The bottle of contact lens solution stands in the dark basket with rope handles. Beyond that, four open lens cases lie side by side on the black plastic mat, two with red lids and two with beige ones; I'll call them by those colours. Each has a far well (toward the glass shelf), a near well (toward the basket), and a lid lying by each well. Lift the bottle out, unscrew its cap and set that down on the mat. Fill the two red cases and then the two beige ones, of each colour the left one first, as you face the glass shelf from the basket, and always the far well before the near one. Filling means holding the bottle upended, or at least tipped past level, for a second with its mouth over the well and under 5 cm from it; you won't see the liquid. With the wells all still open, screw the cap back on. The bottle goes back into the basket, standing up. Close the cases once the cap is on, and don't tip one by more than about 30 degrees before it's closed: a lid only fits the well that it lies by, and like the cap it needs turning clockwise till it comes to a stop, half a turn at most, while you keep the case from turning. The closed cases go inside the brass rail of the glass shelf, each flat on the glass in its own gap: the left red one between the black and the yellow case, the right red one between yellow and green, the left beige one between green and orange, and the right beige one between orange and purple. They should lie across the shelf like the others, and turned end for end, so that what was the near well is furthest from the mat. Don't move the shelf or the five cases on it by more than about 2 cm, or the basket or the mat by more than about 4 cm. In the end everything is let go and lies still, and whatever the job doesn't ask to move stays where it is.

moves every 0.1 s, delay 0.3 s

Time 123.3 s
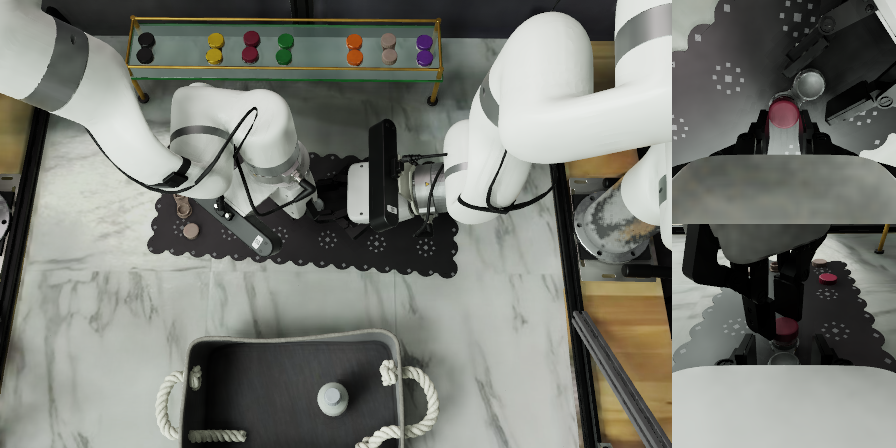C570 R494738347406535501499500400046 L485737345500600501573500431028

L500502500
L500504500
L500505500
L500504500
R500500500500500500470 L500503500
R500500500500500500470 L500502500
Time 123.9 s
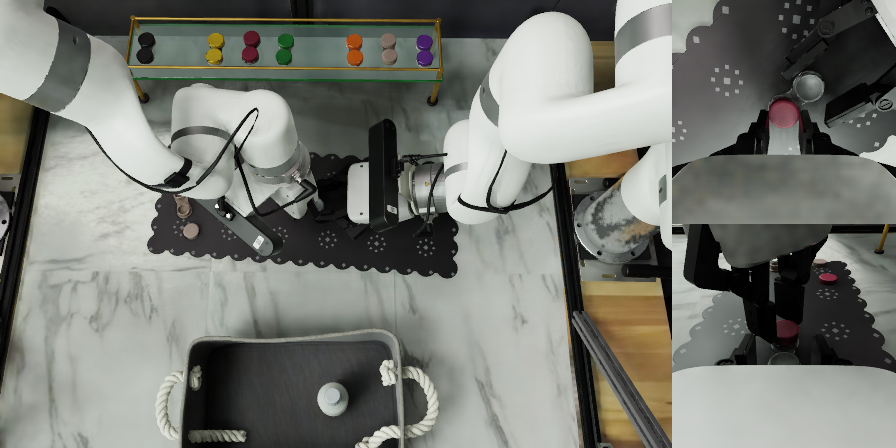C570 R494738347406535501499500400046 L486738345501600501573500431028

R500500500500500500479 L500503500
R500500500500500500494 L500503500
R500500500500500500494 L499502501500509500500
R500500500500500500494 L498503501500517500500
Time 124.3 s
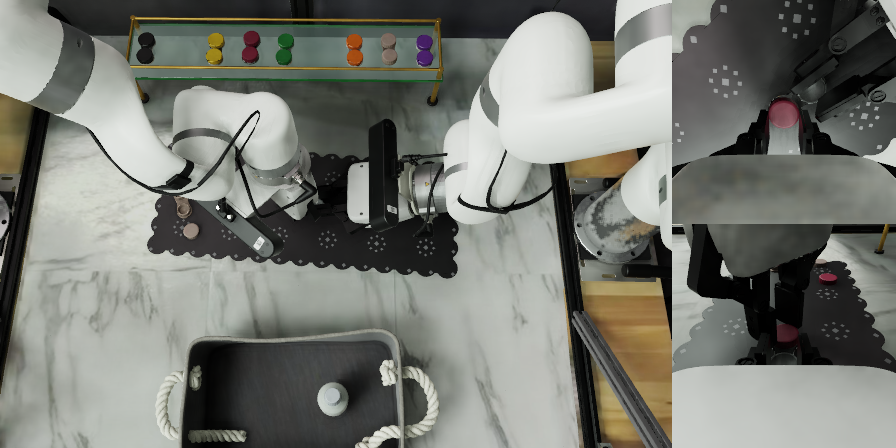C570 R494738347406535501499500400022 L486739345501600501573500431028

R500500500500500500504 L498503502500523500500
L498502502500529501500
L498502503500534501500
L498502503500537500500
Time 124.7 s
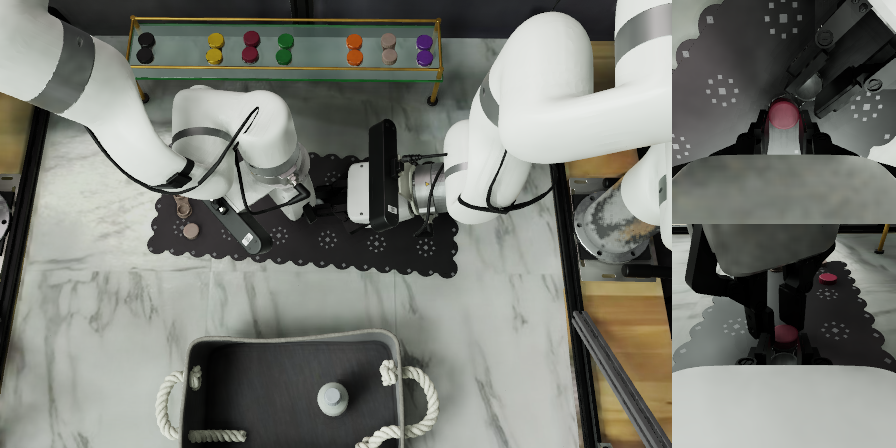C570 R494738347406535501499500400022 L486740345501600500558500419028

L499501504500539500500
L499501504500541501500
L500501503500539501500
L501501503500537500500
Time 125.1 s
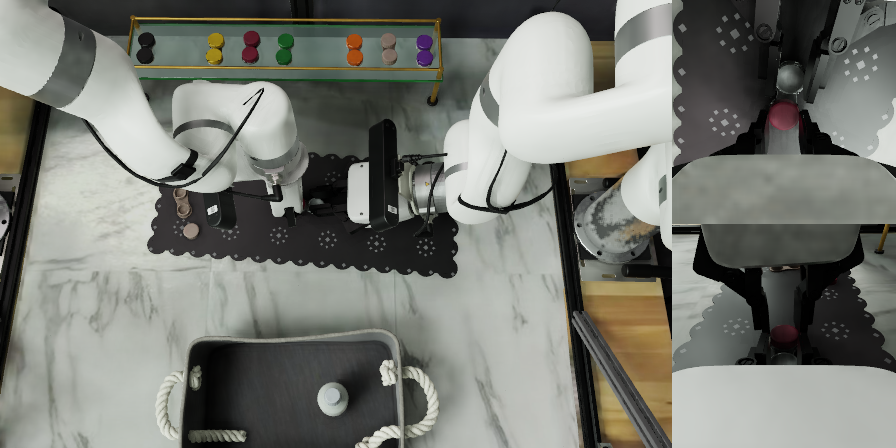C570 R494738347406535501499500400022 L485740347501600500507500400028

L502500503500534500500
L502500502500531500500
L502500502500524500500
L501500501500519500500
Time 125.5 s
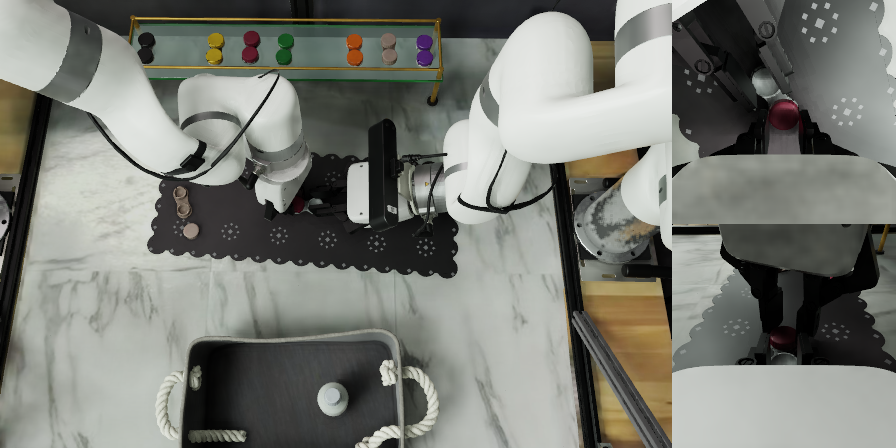C570 R494738347406534501499500400022 L485740348501600500454500411028

L501500501500510500500
hold
hold
hold
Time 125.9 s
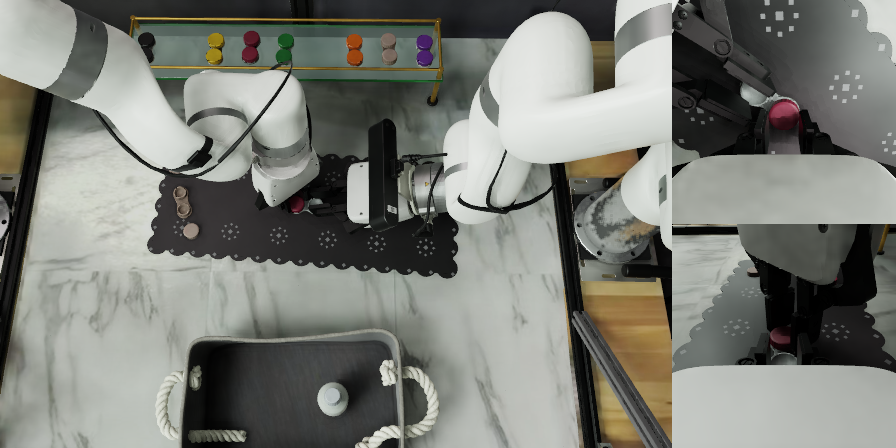C570 R494738347406534501499500400022 L486740349501600500422500437028

L500500500500500500514
L500499500500500500508
L499499499500488500505
L500499499500477500500
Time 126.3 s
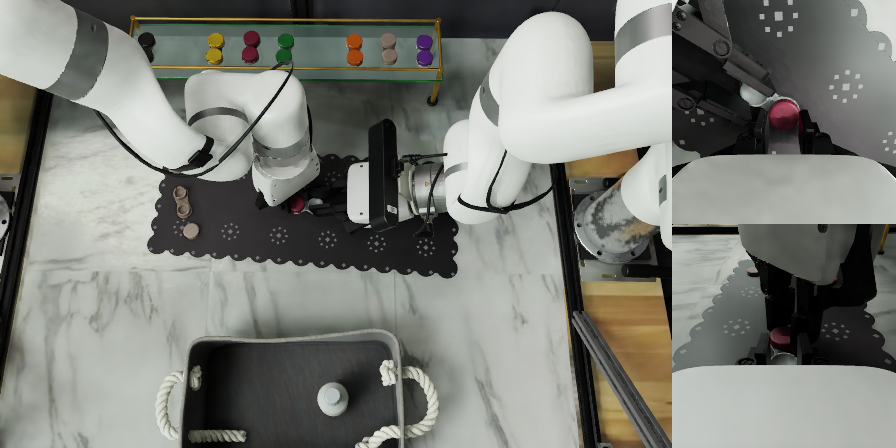C570 R494738347406534501499500400022 L486740349501600500422500437029

L498500497500467500500
L497500495500458500500
L496500494500455500500
L497500495500452500500
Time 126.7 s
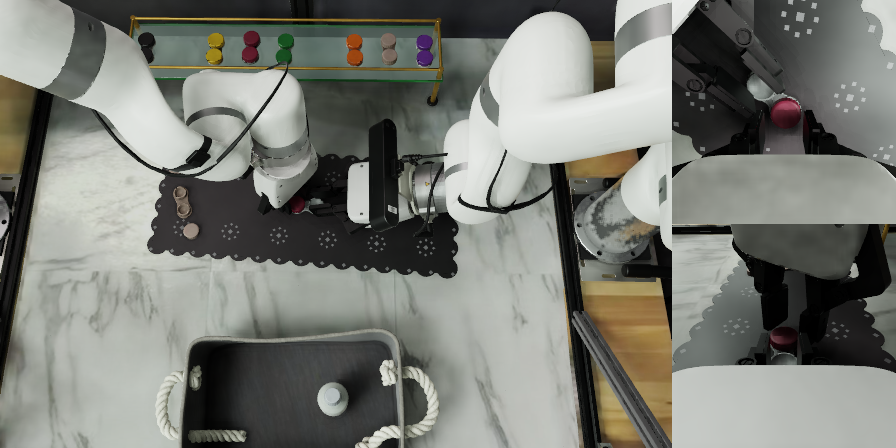C570 R494738347406535501499500400022 L486740349500600500435500424036

L498501495499454500500
L499501494499457500500
L500501495500465501500
L501500496500473500500
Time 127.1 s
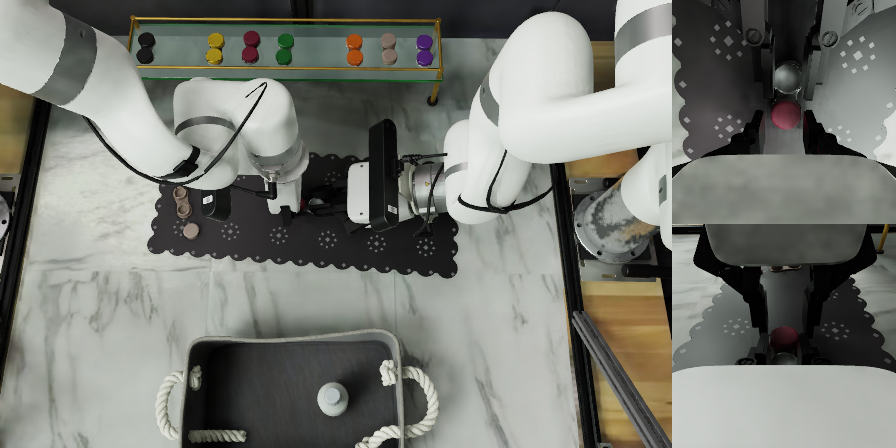C570 R494738347406535501499500400022 L485740348501600500503500400036

L501500498500487500488
L499500499500499500488
L499500499500500500491
hold
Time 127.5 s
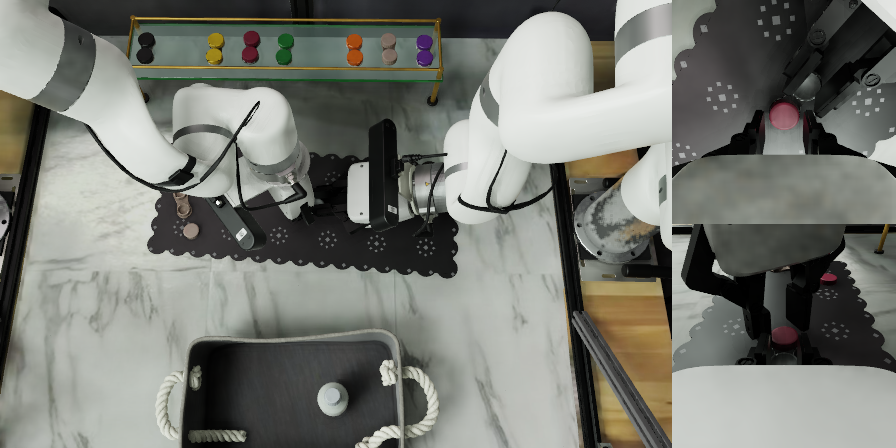C570 R494738347406535501499500400022 L486740346501600500557500418035

L499502500500512500500
L498502501500524500500
L498502503500533501506
L498501504500542501500
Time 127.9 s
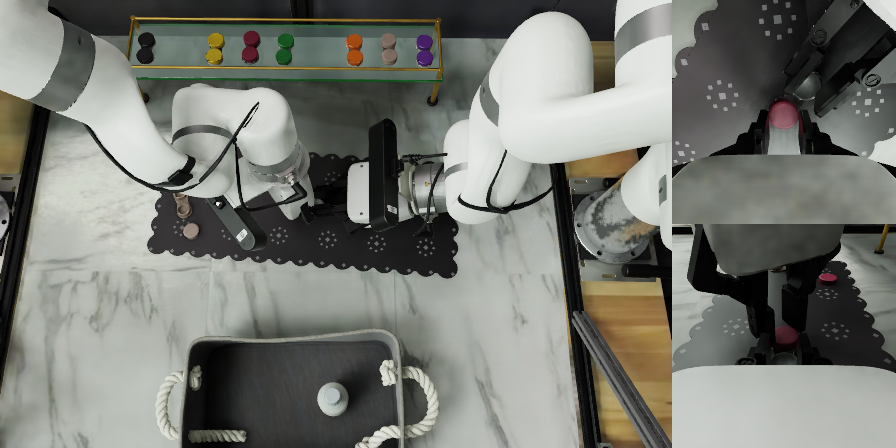C570 R494738347406535501499500400022 L486740346501600500553500415028

L499501504500545500504
L500501504500549500500
L501501504500546500500
L502501504500543500500
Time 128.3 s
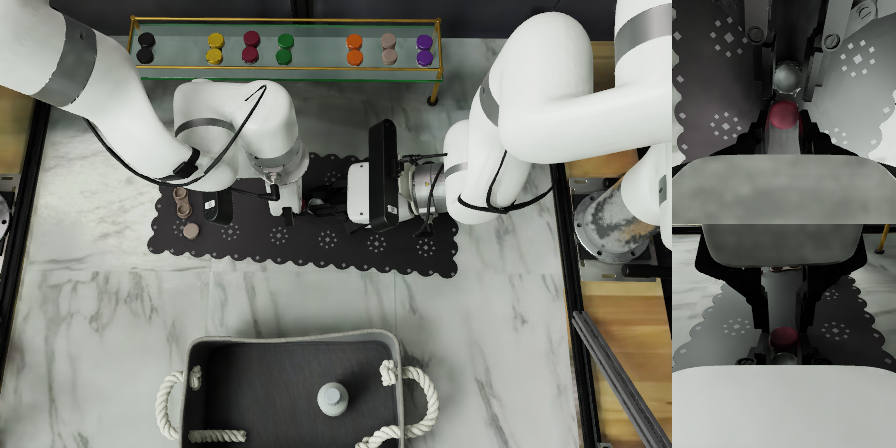C570 R494738347406535501499500400022 L485740347501600500498500400028

L501501503500534500500
L501501501500527500500
L501501500500514501500
hold
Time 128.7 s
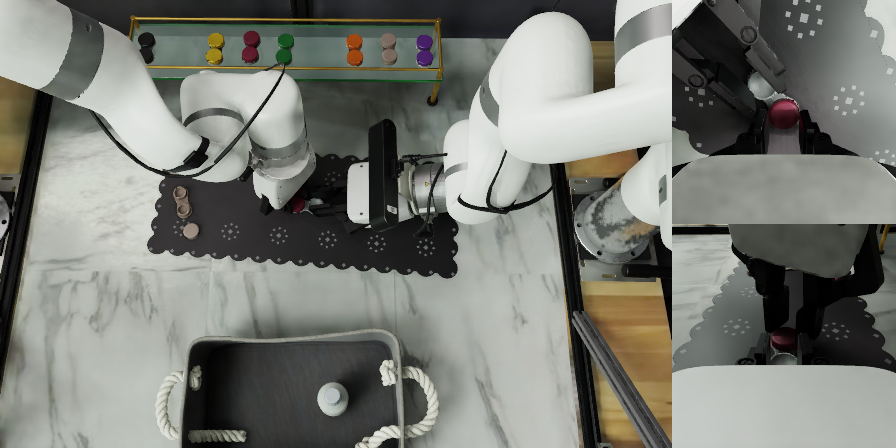C570 R494738347406534501499500400022 L486740349501600500434501425029

hold
hold
hold
hold
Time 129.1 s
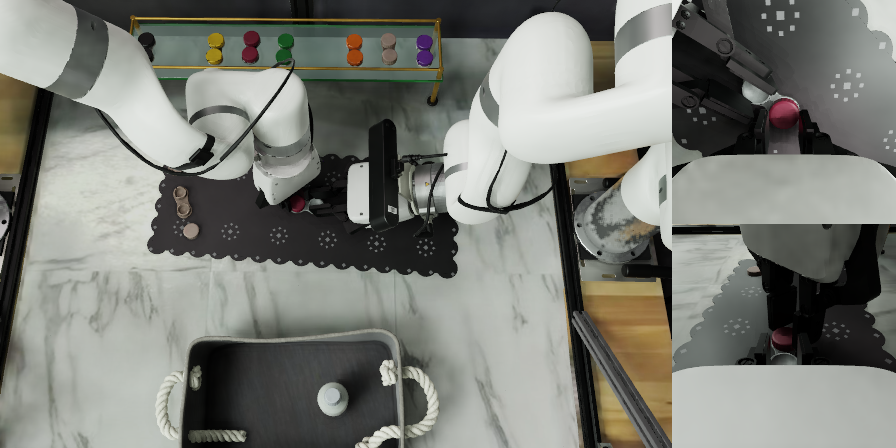C570 R494738346406534501499500400022 L486740350500600500422500438028

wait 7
L499501499500500500514
L499501499500500500508
L498500498500482500505
L499498498500465499500
L498498497500462500500
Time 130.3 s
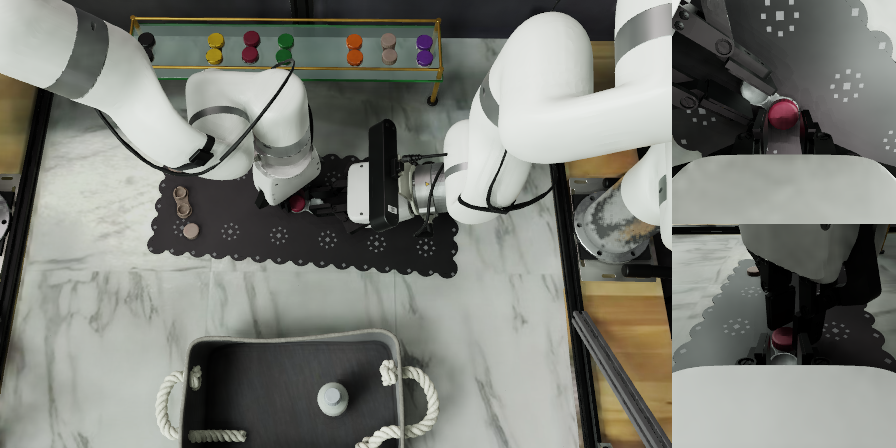C570 R494738347406535501499500400022 L486740349500600500422500438033

L496500496500462501500
L498500498500480500488
L498500499500497500488
L499500500500500500491
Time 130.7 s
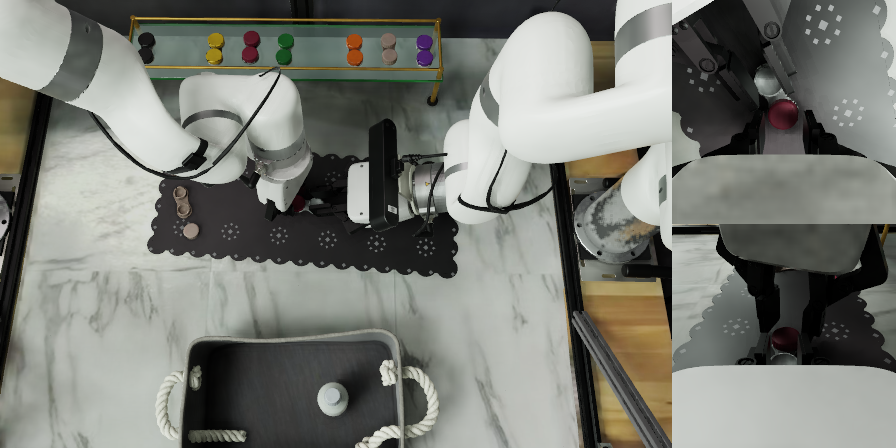C570 R494738347406534501499500400022 L485740348500600500463500407036

hold
L500501501500518500500
L501502502500535500500
L502501502500537500490
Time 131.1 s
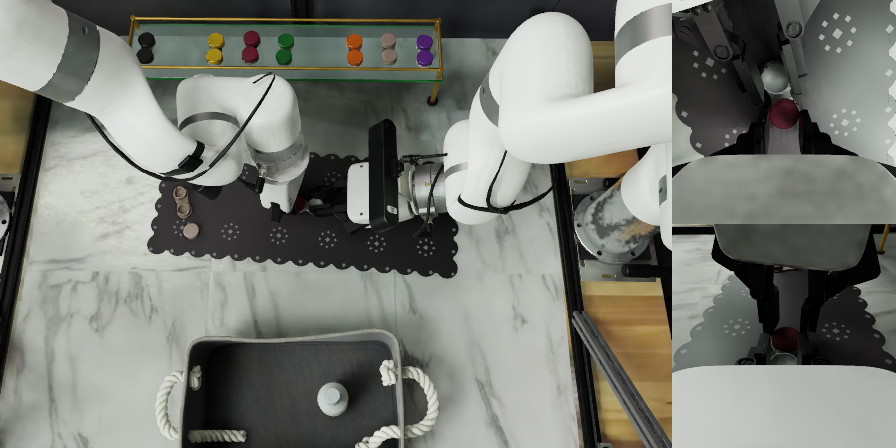C570 R494738346406534501499500400022 L485740348500600500472500404028

L502501502500538500504
L501501501500520500500
L500501500500503500500
hold
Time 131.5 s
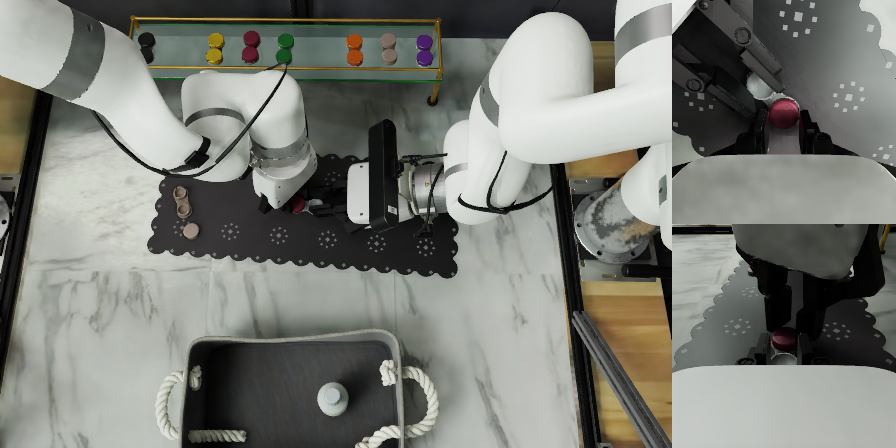C570 R494738346406534501499500400022 L486740349501600500429501430029

hold
L499500499500500501514
L499500499500500501508
L500500499500489500500
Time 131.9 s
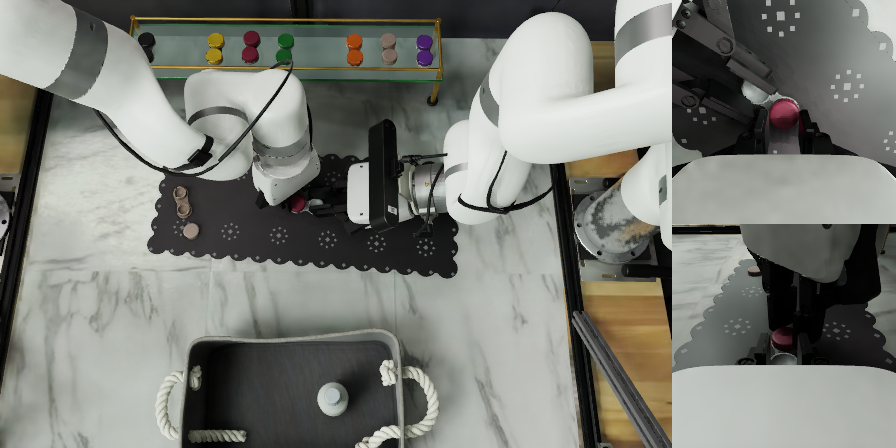C570 R494738346406535501499500400022 L486740349501600500422501437028

L500499499500477499500
L498499498500466500500
L497499497500458501500
L497499496500454500500
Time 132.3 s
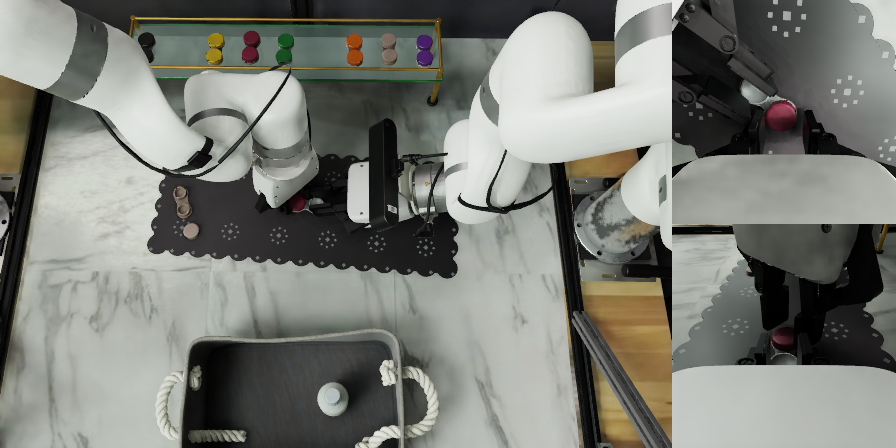C570 R494738347406535501499500400022 L486740349500600500431500428036

L498499495500451500500
L498500495500453500500
L500499496500457500500
L500499497499466500500
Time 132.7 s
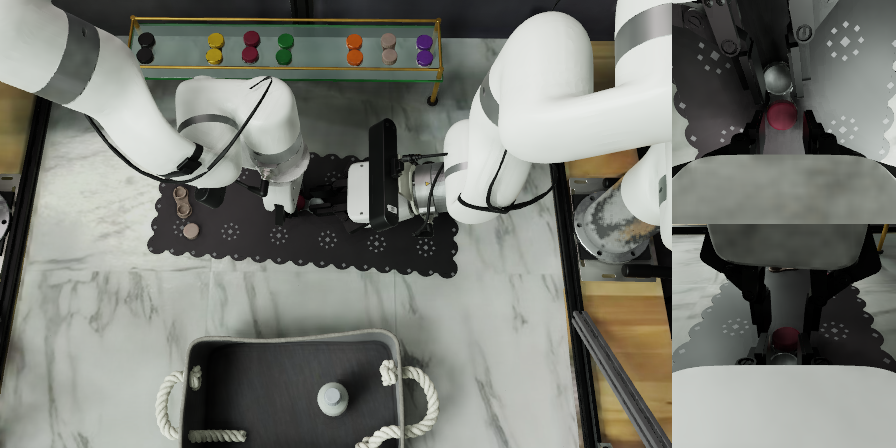C570 R494738347406535501499500400022 L485740348501600500492500400036

L501499498500473500500
L501500499500486500488
L501499499500498500488
L500499500500499501492
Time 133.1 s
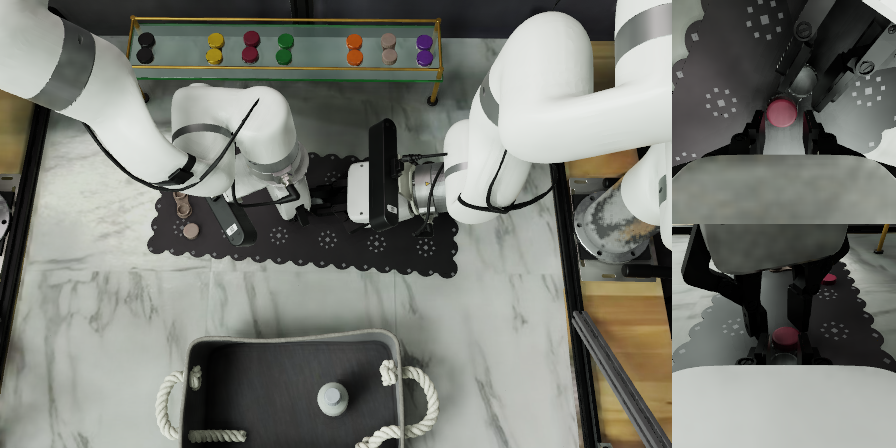C570 R494738347406535501499500400022 L485740346501600500551500414036

hold
L500500501500512500500
L500501502500524500500
L500500503500533500506
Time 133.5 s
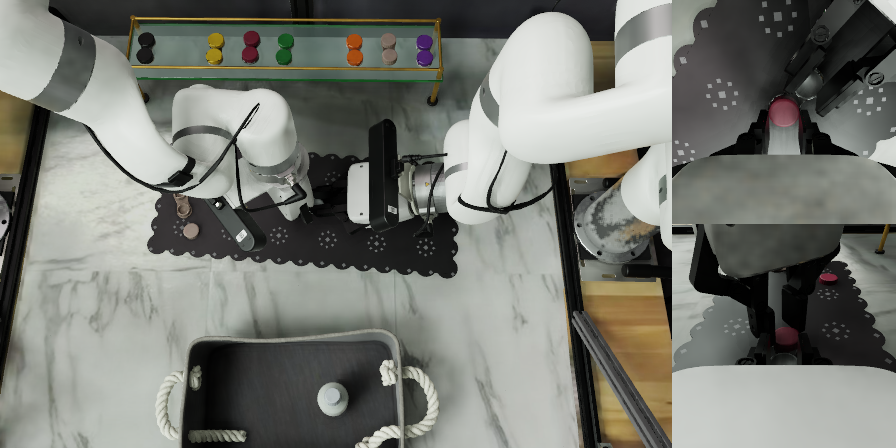C570 R494738346406535501499500400022 L485740346500600500557500418028

L500500504500541500500
L501499504500546500490
L502498504500549500490
L504498504500546499504
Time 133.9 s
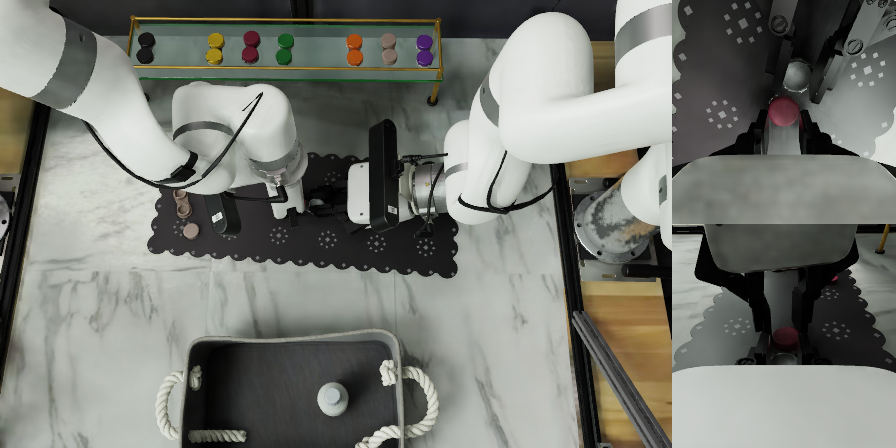C570 R494738346406535501499500400022 L484741347500600500517500401029

L505498503500543499500
R500500502 L505498501500534500500
R500500502 L504498500500527500500
R500500502 L503498500500514500500
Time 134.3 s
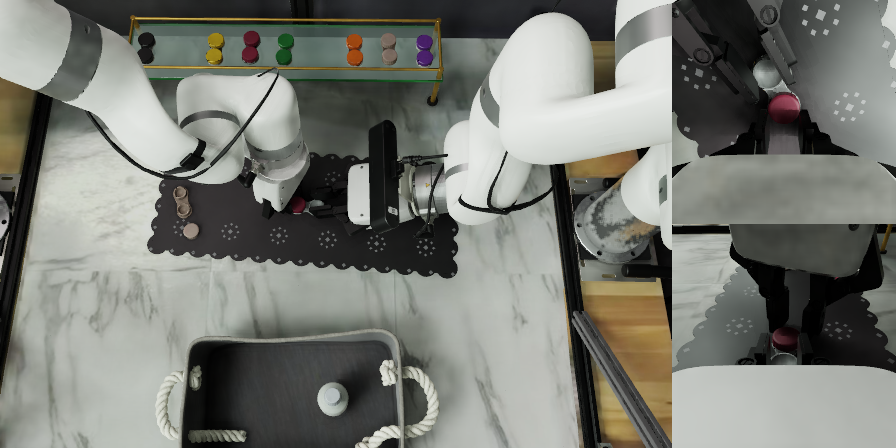C570 R494738346406535500499500400022 L484741349500600500446500416028

R500500503 L502499499
R500500503 L502499498
R500500503 L501498498
R500500503 L501498499
